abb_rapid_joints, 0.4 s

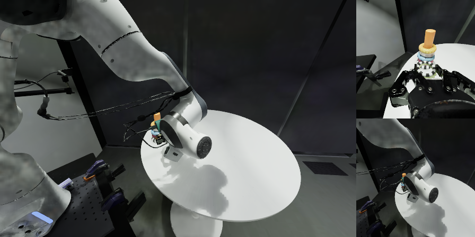R joints -17 30 -14 -122 67 99 27, 495 -43 114, 19 89 -43, 98 -21 -1, 62. Camera 187 -487 513, 60 63 -49, 72 -70 -2
MoveAbsJ [-16.8,30.0,-13.8,-122.5,67.0,98.7,26.8], vmax, fine, tool0;
g_MoveTo 62.2;

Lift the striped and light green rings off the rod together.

MoveAbsJ [-17.9,38.3,-12.2,-118.6,69.6,100.3,22.3], vmax, fine, tool0;
g_MoveTo 51.0;
